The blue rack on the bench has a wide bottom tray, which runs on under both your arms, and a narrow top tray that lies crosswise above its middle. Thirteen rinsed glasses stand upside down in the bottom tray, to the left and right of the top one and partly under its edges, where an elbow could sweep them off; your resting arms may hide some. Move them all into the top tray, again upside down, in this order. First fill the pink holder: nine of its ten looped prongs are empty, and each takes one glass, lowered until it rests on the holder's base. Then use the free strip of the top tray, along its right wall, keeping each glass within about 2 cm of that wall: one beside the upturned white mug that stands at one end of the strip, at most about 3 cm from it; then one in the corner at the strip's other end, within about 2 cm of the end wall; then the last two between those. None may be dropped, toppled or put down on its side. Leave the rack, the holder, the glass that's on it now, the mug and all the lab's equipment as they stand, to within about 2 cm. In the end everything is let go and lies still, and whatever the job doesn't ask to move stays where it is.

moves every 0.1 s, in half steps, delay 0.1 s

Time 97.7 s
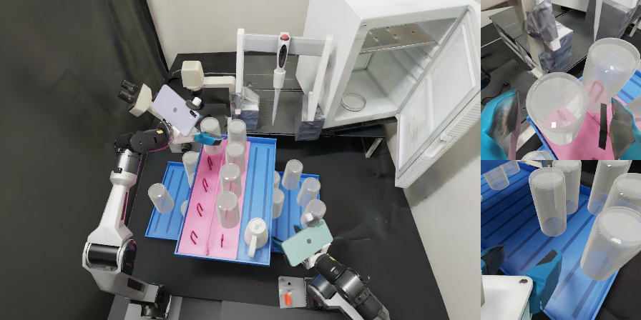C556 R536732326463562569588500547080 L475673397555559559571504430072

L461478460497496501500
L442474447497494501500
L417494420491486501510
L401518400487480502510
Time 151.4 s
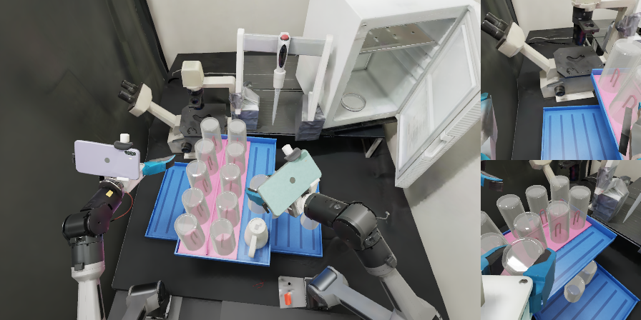C556 R511665338447557563576499565056 L430663367514545588599500485116

R486560485498490493490
R494556487500494494490
R501546492
R504532495
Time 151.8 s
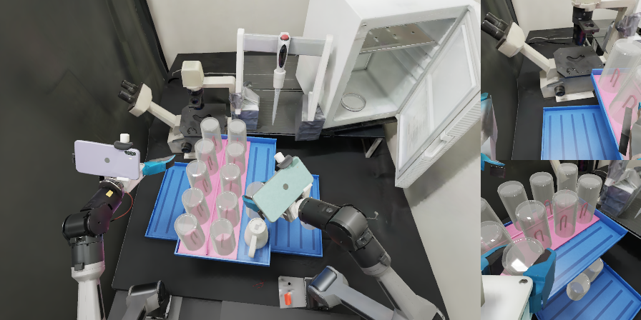C556 R509674336447560560573497568056 L430663367514545588599500485116

R506524500500500500490
R504516499500500500516
R503510497500500500516
R502508494500500500514
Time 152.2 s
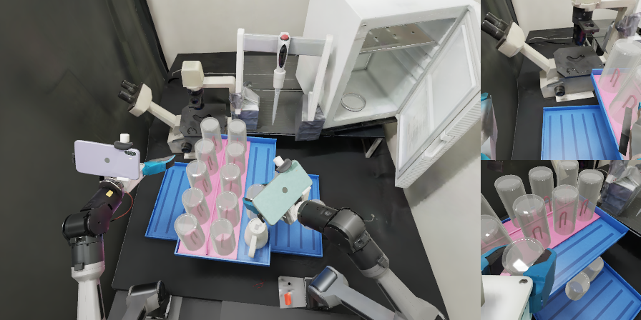C556 R509674337446558561573496568070 L430663367514545588599500485116

R505518491
R507526492494500494500
R509528492494500494500
R509528492494500494500
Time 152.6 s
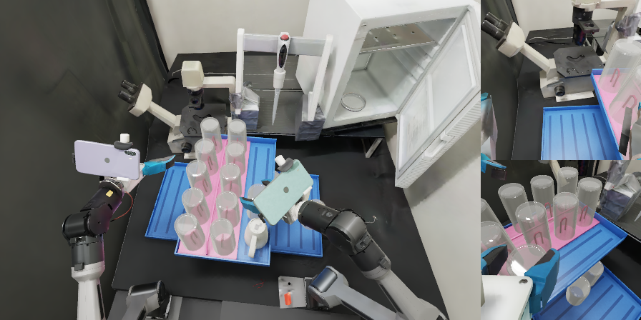C556 R508673337445556562574497568071 L430663367514545588599500485116

R507526492494500494500
R506518494495500496500
R508502490
R508490488
